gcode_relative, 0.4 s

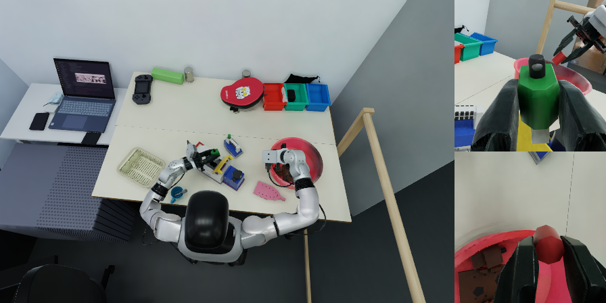R 346 -222 183, 45 36 -81, 86 5 50, 19. L 324 17 208, 42 -90 12, -89 -38 26, 24. Camera -127 -45 1083, 47 1 -88, 6 -100 2

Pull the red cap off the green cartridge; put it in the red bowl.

T1 G91 G1 X20.9 Y-88.9 Z-38.4 A-11.9 B5.0 C-19.0 S3.2
T2 G91 G1 X-3.9 Y4.9 Z5.0 A-28.9 B17.2 C2.6 S10.5
